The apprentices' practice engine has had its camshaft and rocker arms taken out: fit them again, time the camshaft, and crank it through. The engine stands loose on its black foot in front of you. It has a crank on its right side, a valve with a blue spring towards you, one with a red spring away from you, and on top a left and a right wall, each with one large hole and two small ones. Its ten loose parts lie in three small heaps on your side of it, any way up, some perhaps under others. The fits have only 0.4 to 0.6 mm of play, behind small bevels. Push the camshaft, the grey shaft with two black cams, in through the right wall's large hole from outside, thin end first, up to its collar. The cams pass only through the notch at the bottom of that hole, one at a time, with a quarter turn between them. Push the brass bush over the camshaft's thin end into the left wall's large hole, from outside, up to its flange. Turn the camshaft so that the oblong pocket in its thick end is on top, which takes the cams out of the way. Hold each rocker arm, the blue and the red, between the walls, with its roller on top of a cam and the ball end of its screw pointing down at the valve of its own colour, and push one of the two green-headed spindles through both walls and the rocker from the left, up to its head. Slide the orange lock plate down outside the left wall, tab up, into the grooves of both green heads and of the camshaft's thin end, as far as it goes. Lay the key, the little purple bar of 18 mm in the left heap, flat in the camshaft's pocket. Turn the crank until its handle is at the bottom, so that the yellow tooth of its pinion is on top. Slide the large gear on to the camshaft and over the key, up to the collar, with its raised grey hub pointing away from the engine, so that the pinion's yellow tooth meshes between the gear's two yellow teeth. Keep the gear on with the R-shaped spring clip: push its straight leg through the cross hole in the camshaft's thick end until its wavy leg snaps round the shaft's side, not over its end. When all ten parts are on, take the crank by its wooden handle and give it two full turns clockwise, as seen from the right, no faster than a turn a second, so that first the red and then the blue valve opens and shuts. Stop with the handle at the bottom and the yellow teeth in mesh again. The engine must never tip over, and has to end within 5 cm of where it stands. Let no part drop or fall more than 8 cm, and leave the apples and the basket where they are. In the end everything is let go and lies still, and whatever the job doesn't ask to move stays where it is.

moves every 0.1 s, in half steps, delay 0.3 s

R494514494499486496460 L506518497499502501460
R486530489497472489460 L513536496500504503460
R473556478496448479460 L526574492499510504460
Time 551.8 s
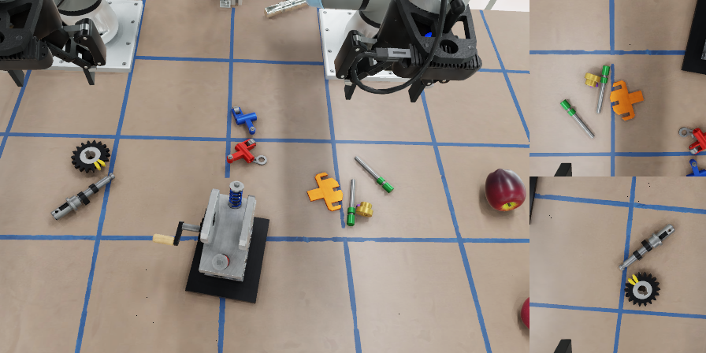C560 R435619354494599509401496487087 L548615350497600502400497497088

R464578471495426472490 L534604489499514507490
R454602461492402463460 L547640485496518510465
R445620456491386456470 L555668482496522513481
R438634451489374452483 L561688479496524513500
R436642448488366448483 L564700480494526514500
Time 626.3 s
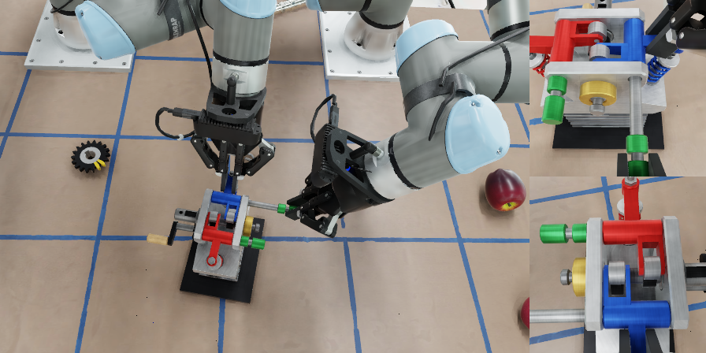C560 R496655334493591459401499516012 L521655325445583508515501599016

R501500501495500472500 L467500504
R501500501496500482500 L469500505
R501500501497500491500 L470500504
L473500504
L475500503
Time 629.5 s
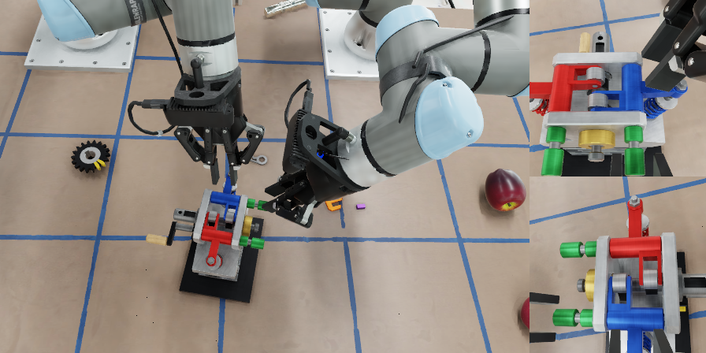C560 R494648333511589456402517508024 L512650326445583508516501599023

R355552454458358491500 L554540564490630498512
R382544465463384491500 L543536553492604500512
R377548463463382491500 L540546558492614500512
R400542472469406491500 L529534541494582500512
R403552469469402491500 L531546548493598499507
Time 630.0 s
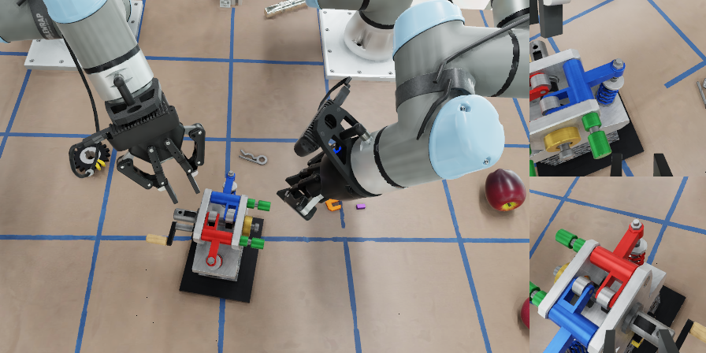C560 R478650327539582459414517452031 L519649332454584527556504583023

R403562466469396491500 L533556554493612499500
R428566467472402491500 L537568561490632498500
R452570471475410491500 L540576567490646498500
R480562477482434493500 L540582567490654498500
R503554483486458494500 L540588567490658498500
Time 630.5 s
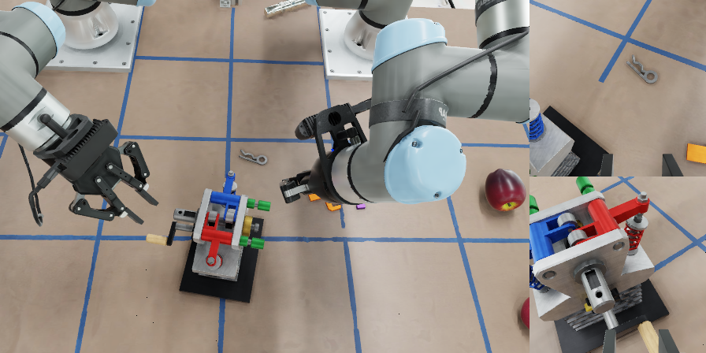C560 R463657322561575474453508412031 L524656340473586543590507542035

R510538490493478496500 L538594556489660497500
R509524494496490499500 L533600546489662497500
R506514497 L531596531489656497500
R504508499 L528596520489648497500
R501504499 L525582512490626498500
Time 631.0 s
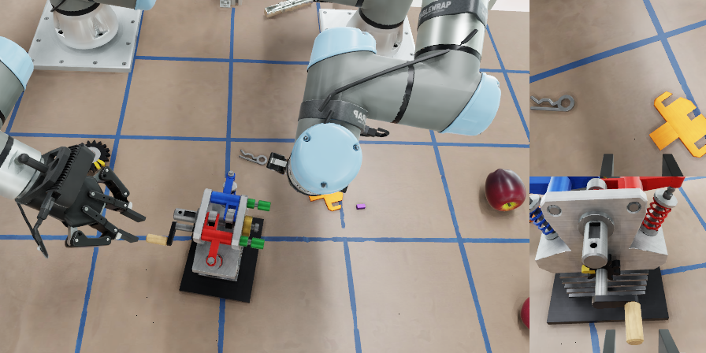C560 R460666319570571488483501401031 L530669350511589544593506464035

L524570507492608497500
L523556506494574497500
L521550504496548499500
L517534503499526499500
L511522503499512499500
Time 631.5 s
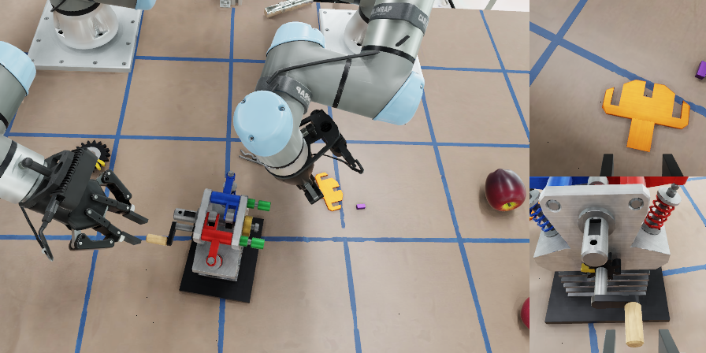C560 R461667318570571489484500401031 L534683353536591521546502411035

L507512501500506500500
L504506501
L503504500
hold
hold
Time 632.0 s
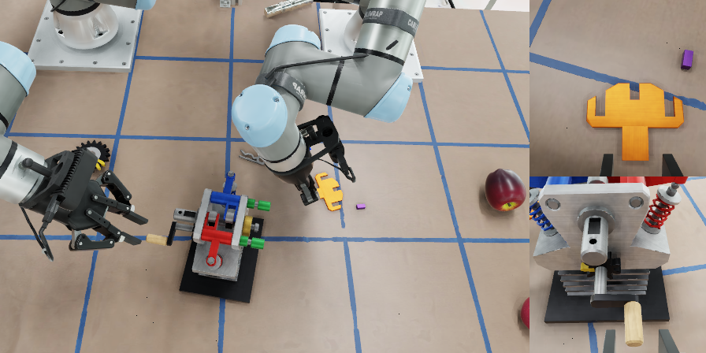C560 R460667318570571489484500401031 L536688354540591513531500405035

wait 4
R511510500 L503510500
R523518497 L507520501499502499500
R533530496 L514532503
R541538496 L518542504
R537536498 L520544506
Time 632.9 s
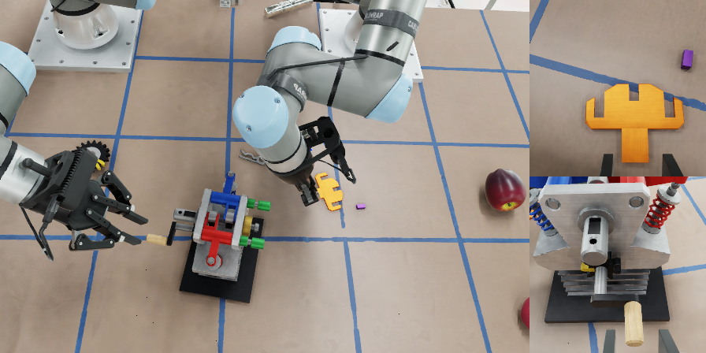C560 R461667318570571489484500401031 L537689354540591513531501405035

R531532498 L520544506
R521524499 L516536504
R513516502 L513530504
R507510501501500499472 L508520503
R504506501501500499472 L506512503
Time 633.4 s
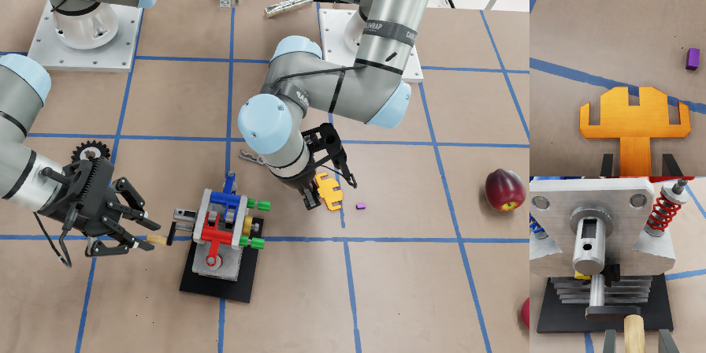C560 R466672317570571489484500401031 L539695354540591513530500405035

R503504503501500499472 L503506500
R501504501
R501504501501500499484
R501502501500500500488
R501502501500500500488
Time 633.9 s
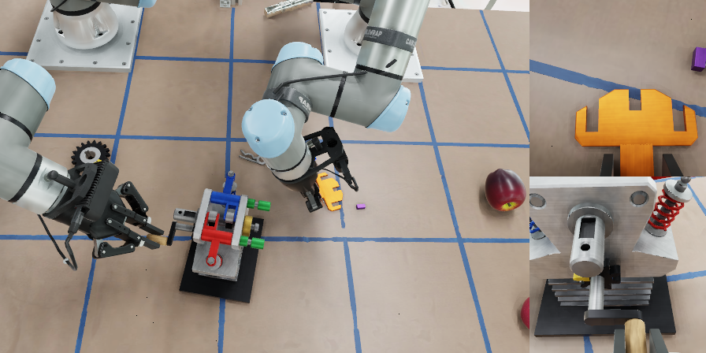C560 R467673317570571489484500401017 L541698355540591513530500405035

R501500501500500500488
hold
R501504501 L500502500
R500508503
R501516504
R501524507
R501530516
R503534523
R504532530
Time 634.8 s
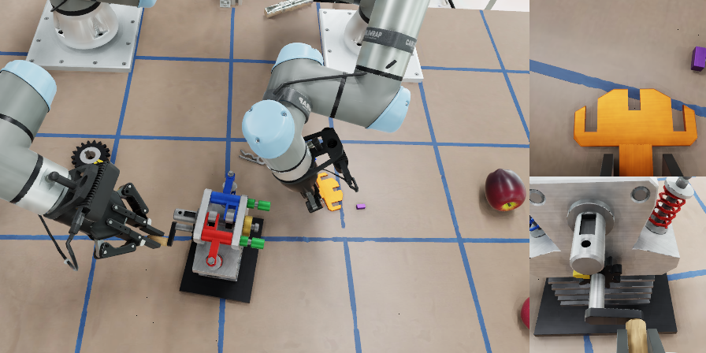C560 R467674317570571489484500401015 L541698354540591512530500405035

R505528534
R505520534
R505514531
R505506526
R504502521
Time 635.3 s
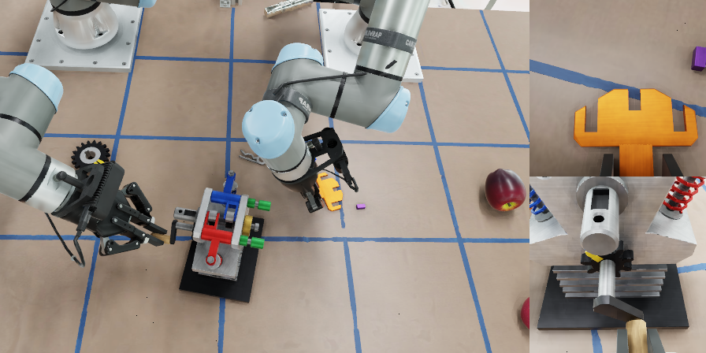C560 R467679321570571489484500401015 L541698354540591512530500405035

R503500514
R503498509
R501498504
hold
hold
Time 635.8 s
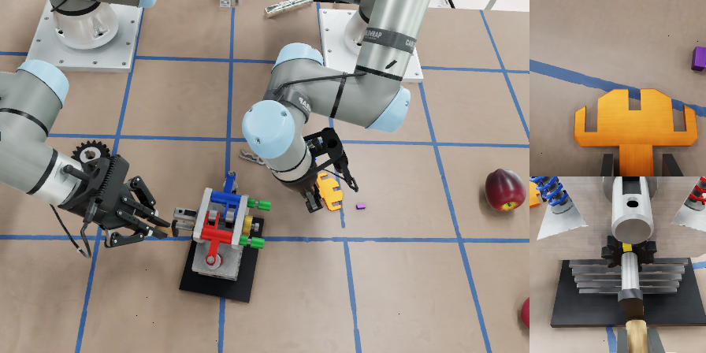C560 R468680325570571489484501401015 L541698354540591512530500405035

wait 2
L500498500
R500498503 L500496500
hold
R501498504
R501498504 L500498500500500500477
L500498500500500500477
L500498500499500499477
hold
L500498500500500500484
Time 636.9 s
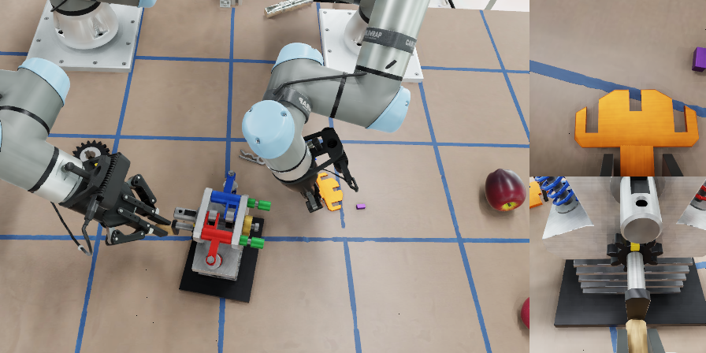C560 R468680326570571489484501401015 L541698355540591513530500405035

L499500501500500500489
L499500501500500500489
L499500501500500500489
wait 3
R500500500500500500514 L500482500
R500498500500500500514 L499464499500500503490
R500498500500500500514 L492436489498504521490
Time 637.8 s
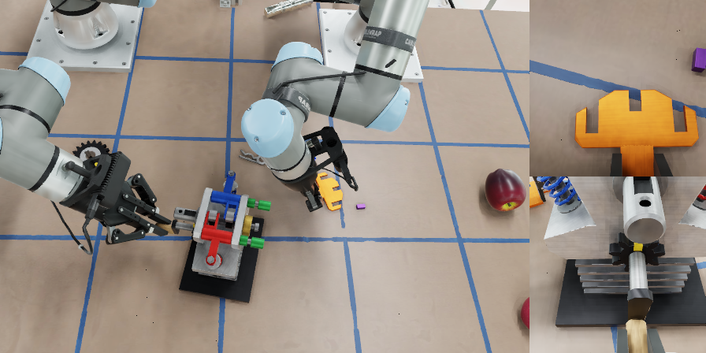C560 R468680326570571489484500401015 L541698355541591512530500405023

R499498499500500500514 L482414479497510540490
R497498500500500500509 L465382456495516569490
R494498500 L450358437493522590490
R484488501 L433338420492526609490
R475480503 L422324403489530620490
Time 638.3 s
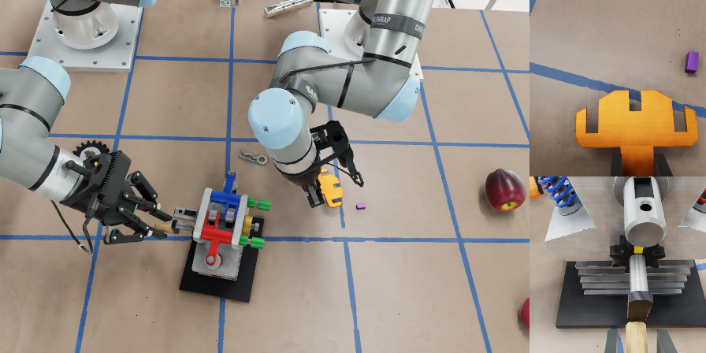C560 R468680326570571489484500401029 L540691354534593512529502404023

R467472504 L415314393487530627490
R463466505 L411308386487530630490
R460460505 L411306383486530631490
R456456507500500497500 L409306382486530631490
R463432505499500487500 L414322386487528624490
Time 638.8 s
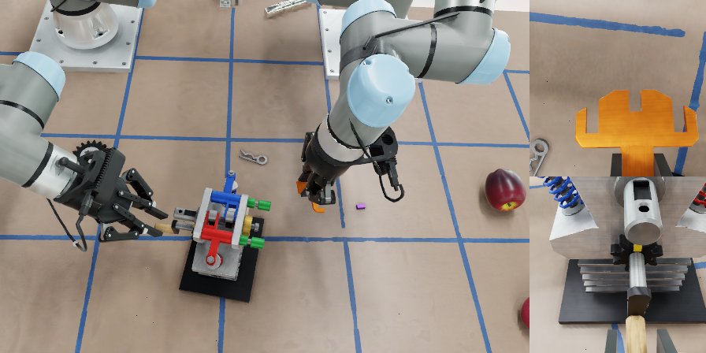C560 R466678326570571489484500401029 L529669343480598509512511401023

R469408502496500479500 L416336389489524617490
R487384498496502470500 L426388407490518596490
R504370496493502465500 L434436424492514578490
R516374493495502466500 L450482449495508552490
R521382493493502467500 L465512467497504531490
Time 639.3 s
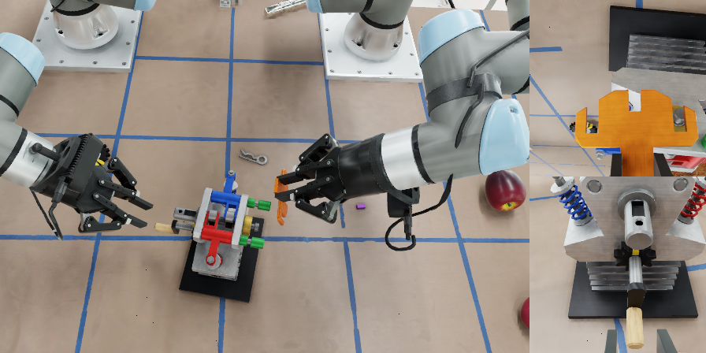C560 R461669327573568489485500401029 L515642327425565513489506401023

R521404493495502474500 L479518481497502517490
R517424495496502479500 L487516490499500507490
R511450494497500486500 L493510496
R507468496499500490500 L497506497
R503482497 L499506499
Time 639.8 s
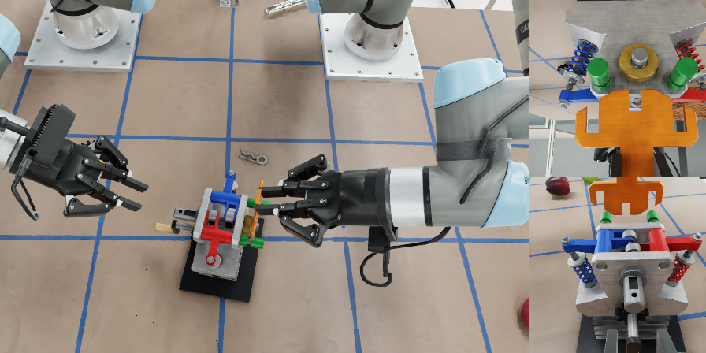C560 R463651327583554487484500401029 L507637319411543515483500401023

R500492497 L500504500
R499496499 L501504499
hold
hold
hold
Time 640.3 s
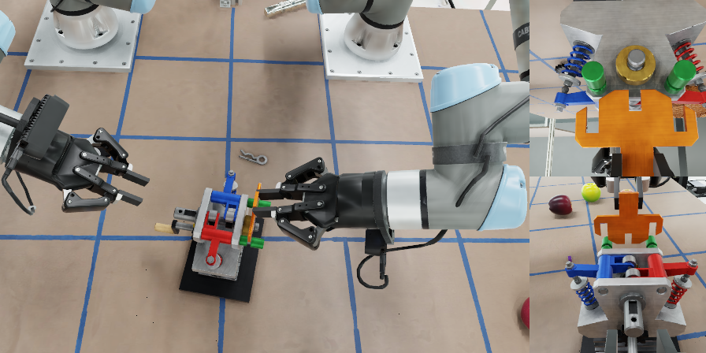C560 R464646327586550486484500401029 L507638319411543515484499401023

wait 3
L499504499
L497508497
L497508497
L499506499
L497504500
hold
hold
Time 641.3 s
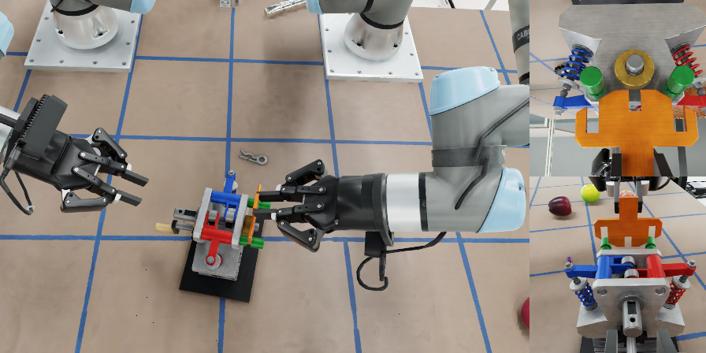C560 R464646326586549486484500401029 L507639319411543514484499401023

hold
L499504501499500501490
L499504501
L499508501
L500512500
L500514500
L500516500
L500518500
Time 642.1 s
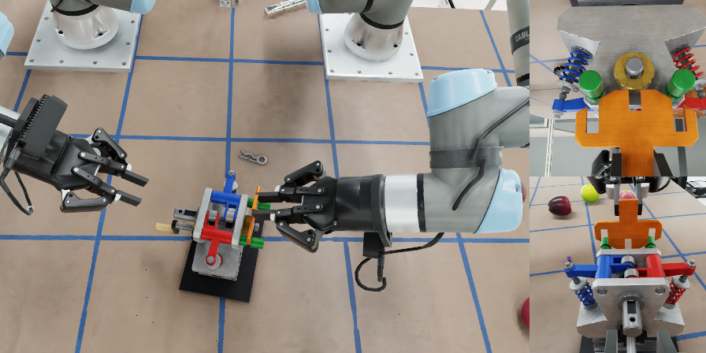C560 R464646326586549486484500401029 L506640319411542514484499401023

L500520500
L500520500
L501518499
L500518500
L500518500
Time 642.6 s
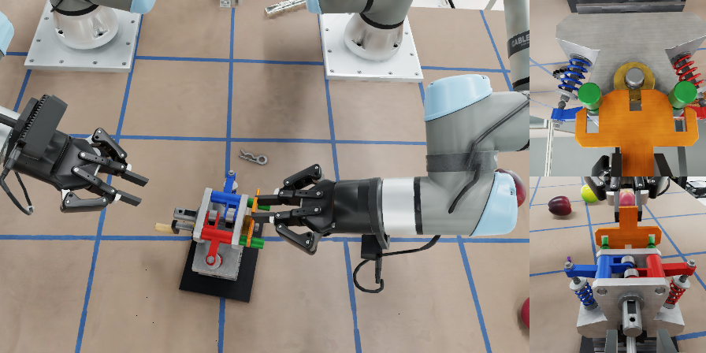C560 R464646326586549486484500401029 L506643319410542514484498401023

L500518500
L500518500
L500518500
L500518500
L500514500
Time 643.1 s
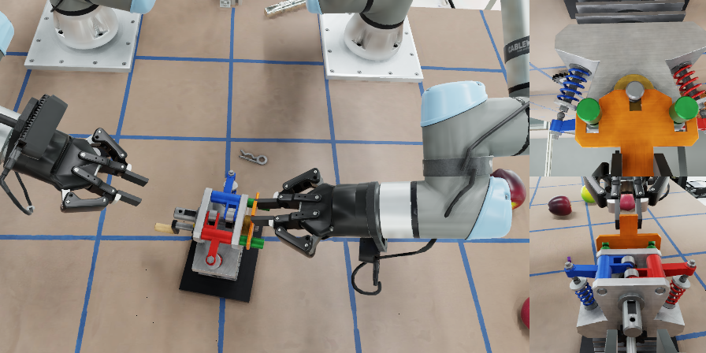C560 R464646326586549486484500401029 L506645319410542514484498401023

L500510500
L500506500
hold
hold
hold
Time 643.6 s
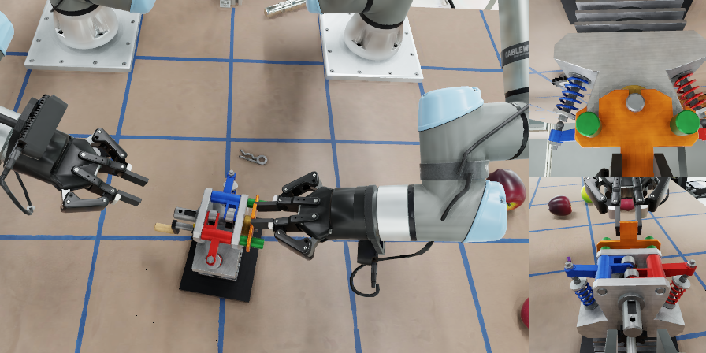C560 R464646326586549486484500401029 L506648319410542514484498401023

L500500500
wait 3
L500500500500500500514
L500500500500500500510
L500500500500500500510
L500500500500500500510
L503498500500500500510
L507498499
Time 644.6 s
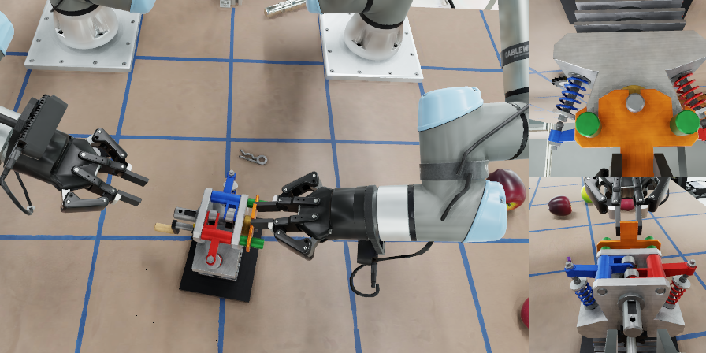C560 R464646326586549486484500401029 L506648319410542514484498401023

L517492497
L526488495
L533484493
L538480493
L545476492503498497500
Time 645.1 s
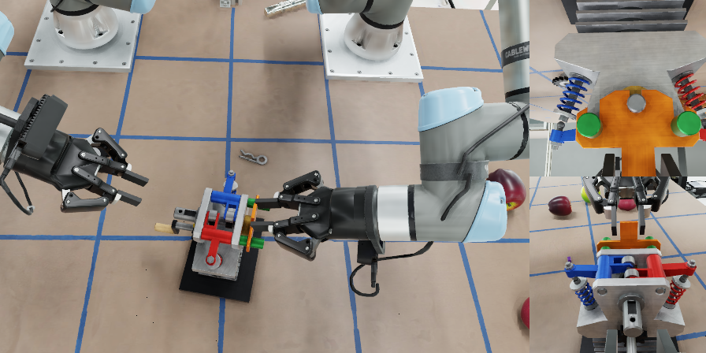C560 R464646326586549486484500401029 L507648319410542514484499401033

L551474492504498496500
L557478495523490486500
L559484501540484478500
L571500512565472464500
L580512522585460450500
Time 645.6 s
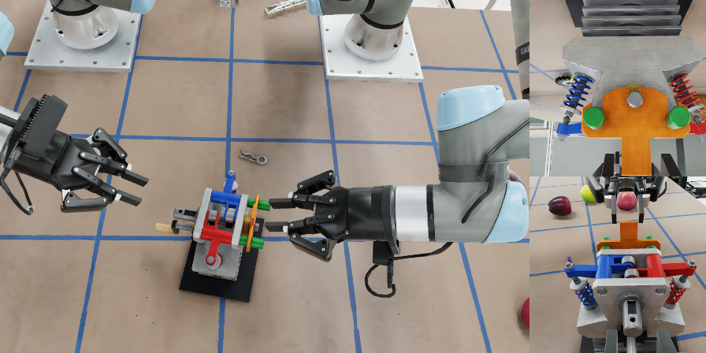C560 R464646326586549486484500401029 L512645318411542514484500401033

L589528534598446440500
L591538542607434432500
L593548546607422426500
L593554552607412423500
L590558555600402422500
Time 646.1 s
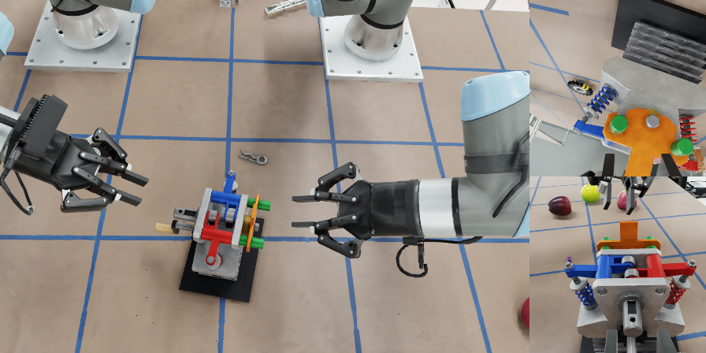C560 R464646326586549486484500401029 L523646320418554518503536407033

L587560555596396420500
L587562555587388423500
L584562555581382423500
L584562555572376424500
L583562553566370424500
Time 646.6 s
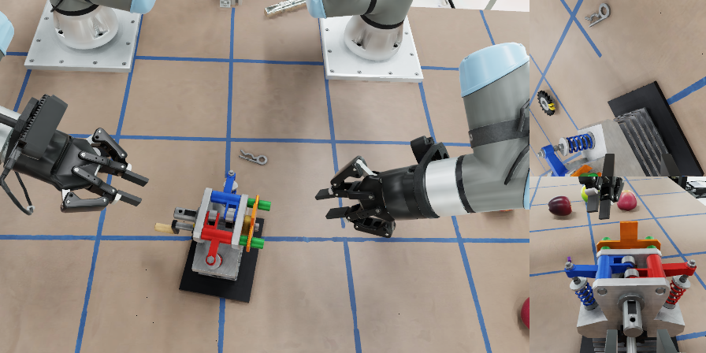C560 R464646326586549486484500401029 L536655328435573520558565451033

L581562552557366427500
L579562552549362430500
L577564550540358433500
L577564550532356435500
L573568549523352438500
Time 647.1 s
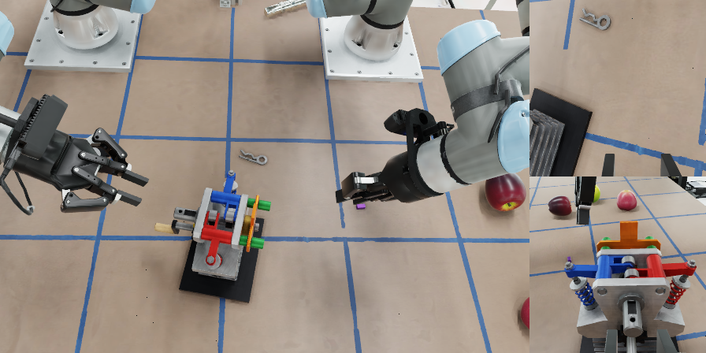C560 R464646326586549486484500401029 L548665336456588516589540524033

L572568547518350441500
L563568542509356446500
L558568536502362451500
L542560526498382460500
L531554517493402467500
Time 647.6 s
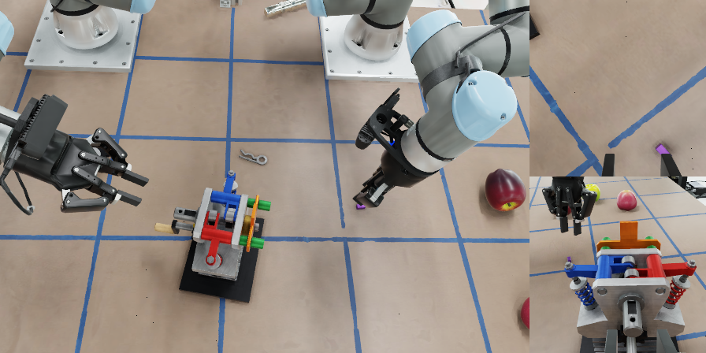C560 R464646326586549486484500401029 L559675344480598508553504585033

L520548512493432479500
L511548506496458487500
L507536504497478491500
L504524501499488496500
L503514500
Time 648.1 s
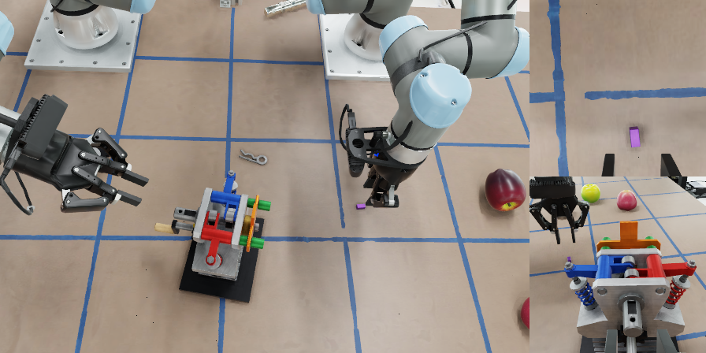C560 R464646326586549486484500401029 L565685348497600501497499600033

L503506500
hold
hold
hold
hold
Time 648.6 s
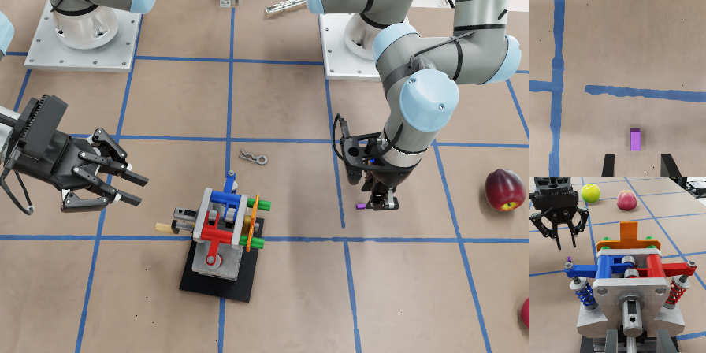C560 R464646326586549486484500401029 L566688348500600500490500599033

L499514501501500501487
L497528503501500501487
L497544503501500501487
L499556501
L499552501500500500492
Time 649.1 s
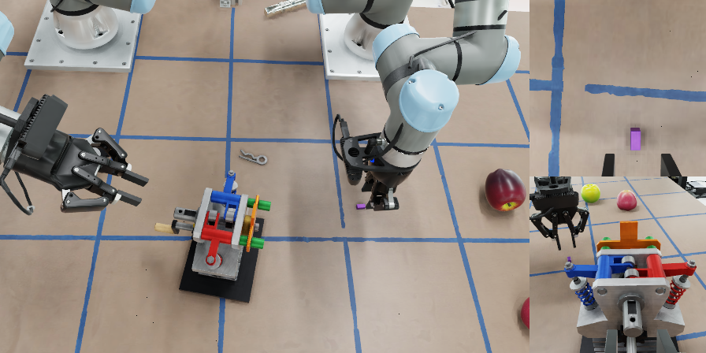C560 R464646326586549486484500401029 L566689348500600500489500599033

L499544501
L500530500
L500518500
L499510499
L499504499
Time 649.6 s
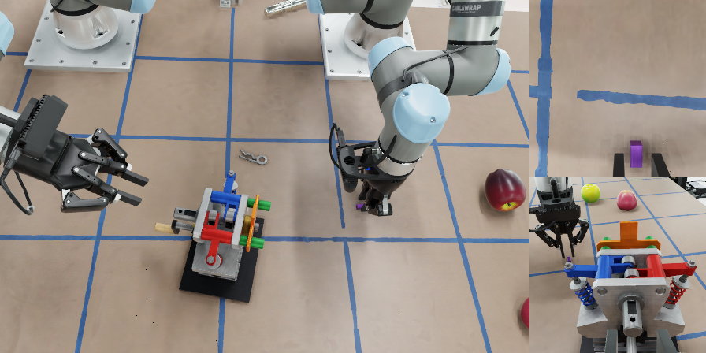C560 R464646326586549486484500401029 L566696348500600500489500599020

hold
hold
hold
hold
L500500500500500500480
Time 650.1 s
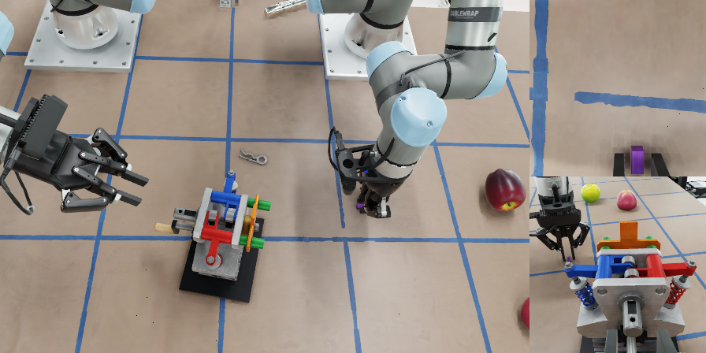C560 R464646326586549486484500401029 L566698348500600500489500599020

L500500500500500500480
L500500500500500500480
hold
L500500500500500500488
L500500500500500500492
L500500500500500500492
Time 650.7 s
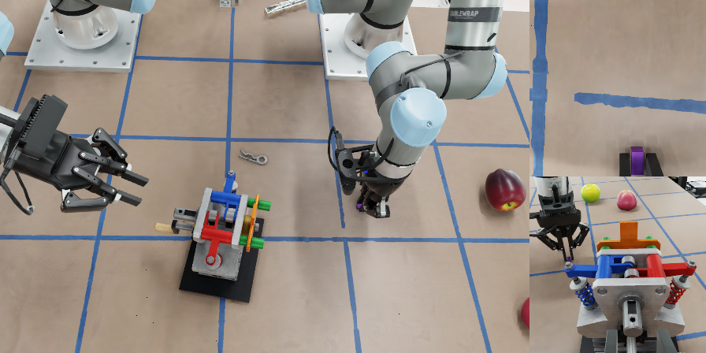C560 R464646326586549486484500401029 L566698348500600500489500599011

L500480500500498500492
L500462500500496500492
L489438497500476500493
L479420493500456500493
L449396485500424500493
L422378478500396500493
L394362469500372500493
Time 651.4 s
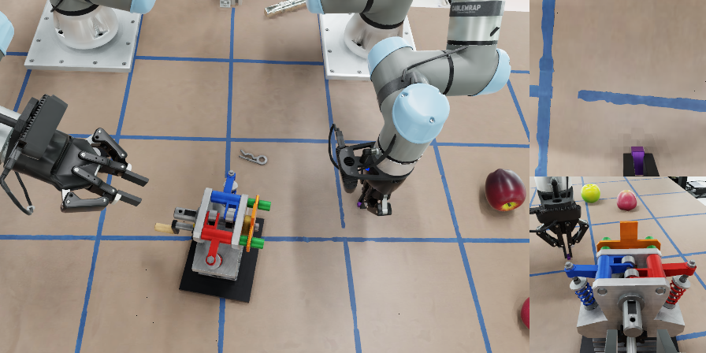C560 R464646326586549486484500401029 L565694348500600501486499599008

L373354465500356500493
L358350460500346500493
L348348459500340500493
L336352456500336500493
L325352453499330499493
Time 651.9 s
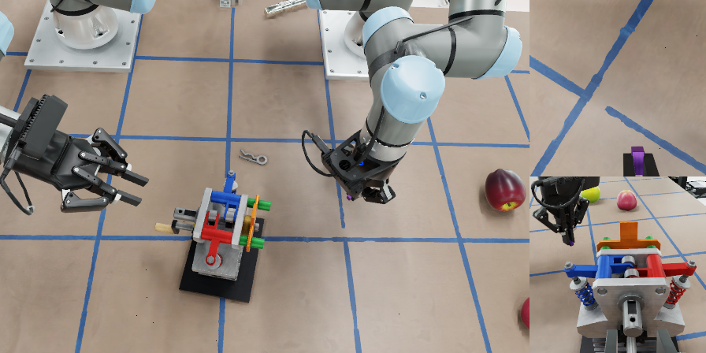C560 R464646326586549486484500401029 L553677345500600501437499578008

L312362448499324499493
L298372445500318500493
L283386441500314500492
L269400438500308500492
L257418435500302500492
